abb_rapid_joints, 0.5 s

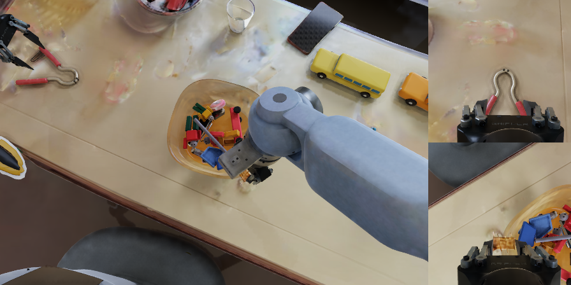R joints -127 -40 77 112 12 -2 -59, 360 -199 111, -8 7 -99, 65 76 0, 39. L joints 138 42 -66 -56 -53 -21 63, 528 379 77, -3 -41 -91, -100 8 -1, 63. Camera 205 -155 869, 26 4 -96, 24 -97 2
T_ROB_R: MoveAbsJ [-126.8,-39.8,77.0,111.8,12.0,-1.9,-59.4], vmax, fine, tool0;
T_ROB_R: g_MoveTo 38.9;
T_ROB_L: MoveAbsJ [138.1,41.9,-65.9,-55.7,-52.6,-20.6,62.8], vmax, fine, tool0;
T_ROB_L: g_MoveTo 62.6;

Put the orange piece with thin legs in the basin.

T_ROB_R: MoveAbsJ [-131.0,-52.2,81.8,99.0,17.6,-0.3,-60.4], vmax, fine, tool0;
T_ROB_R: g_MoveTo 24.2;
T_ROB_L: g_MoveTo 63.8;
